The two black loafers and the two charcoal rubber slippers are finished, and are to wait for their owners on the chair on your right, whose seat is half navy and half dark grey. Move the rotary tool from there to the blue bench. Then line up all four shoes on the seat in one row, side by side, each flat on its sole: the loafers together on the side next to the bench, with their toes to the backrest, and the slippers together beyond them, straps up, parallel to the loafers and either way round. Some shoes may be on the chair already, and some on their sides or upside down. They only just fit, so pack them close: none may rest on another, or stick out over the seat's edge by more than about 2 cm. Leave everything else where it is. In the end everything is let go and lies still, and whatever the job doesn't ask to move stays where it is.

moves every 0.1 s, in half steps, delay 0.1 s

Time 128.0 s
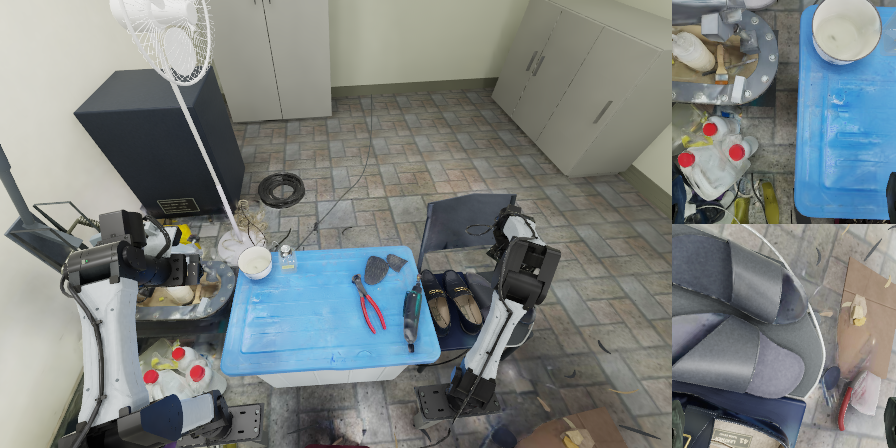C550 R648711378549586487540465415097 L404649338494588546599501511097

R492498502501492512500
R492506502499494512500
R494506504501496510500
R496504504504496508500
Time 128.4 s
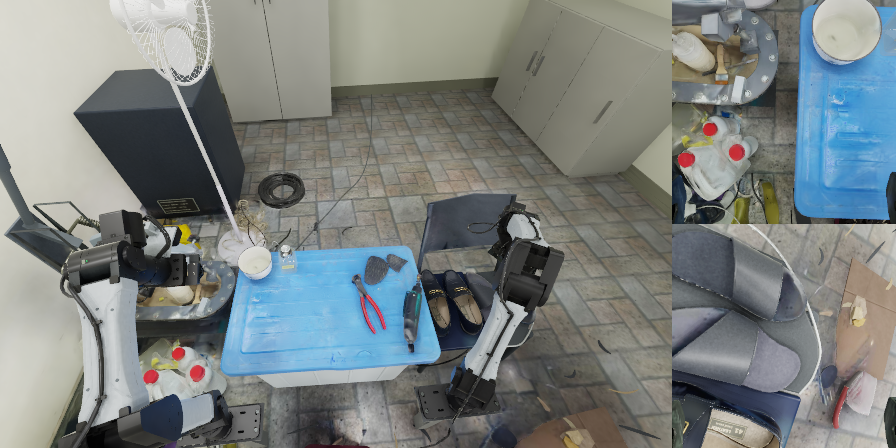C550 R647710378547587488543465417097 L404649338494588546599501511097

R498506504502496506500
R500506502
R500504500
hold
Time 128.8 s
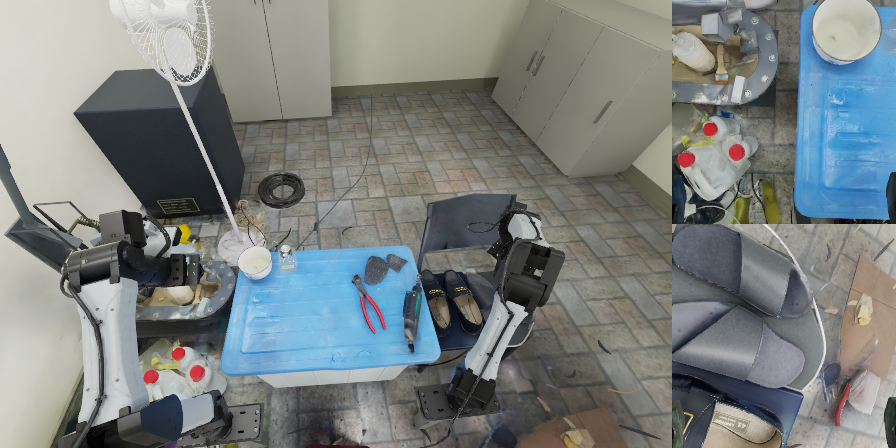C550 R647710378545589489546467417097 L404649338494588546599501511097

hold
hold
hold
hold
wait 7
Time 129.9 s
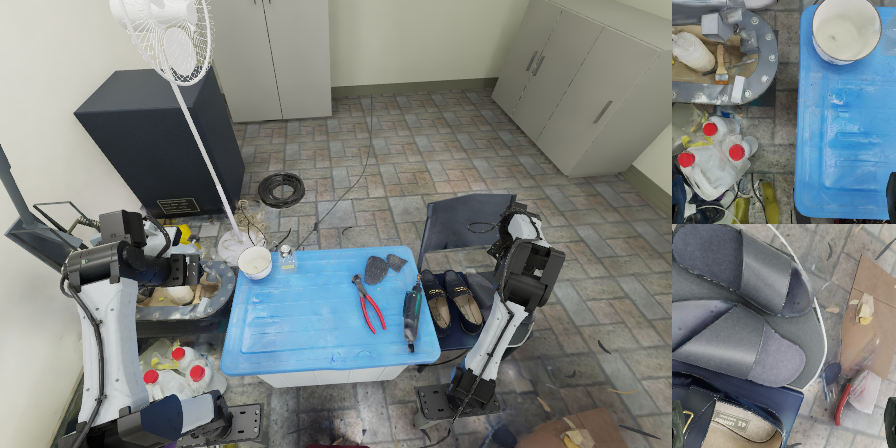C550 R647710378544589489546467417097 L404649338494588546599501511097

hold
hold
hold
hold
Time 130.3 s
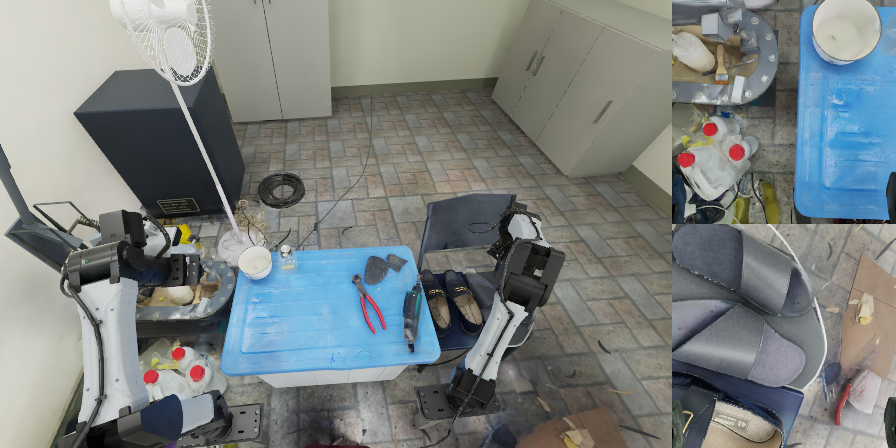C550 R647710378544589489546467417097 L404649338494588546599501511097

done
